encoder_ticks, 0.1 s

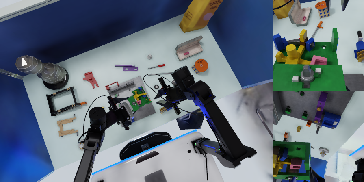R joints 10 94 97 -78 -36 92, 316 -145 240, 10 61 -79, -97 -12 -22, 19. L joints -30 95 72 -11 40 38, 342 -29 212, 21 -88 -44, -97 -12 -21, 68. Camera 284 -35 968, 14 -6 -99, -37 -93 0
2160,3123,3151,1159,1635,3099,19,1709,3130,2868,1921,2501,2480,68

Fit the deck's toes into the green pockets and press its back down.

2160,3123,3152,1158,1633,3099,20,1709,3130,2868,1921,2501,2480,27
